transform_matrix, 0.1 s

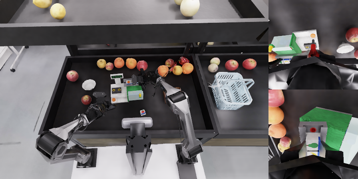R 515 -36 149, 43 38 -82, -87 -6 -49, 30. L 304 180 205, 62 -7 -78, 10 100 -2, 13. Camera -160 -4 1084, 54 0 -84, -3 -100 -2
right matrix: 0.230 -0.872 0.431 0.515 -0.925 -0.058 0.376 -0.036 -0.303 -0.485 -0.820 0.149; gripper: 0.030
left matrix: -0.781 0.098 0.617 0.304 0.067 0.995 -0.073 0.180 -0.621 -0.016 -0.784 0.205; gripper: 0.013

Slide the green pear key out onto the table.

right matrix: 0.232 -0.872 0.430 0.518 -0.925 -0.060 0.376 -0.069 -0.302 -0.485 -0.820 0.149; gripper: 0.025
left matrix: -0.782 0.098 0.615 0.304 0.068 0.995 -0.072 0.180 -0.619 -0.015 -0.785 0.205; gripper: 0.000
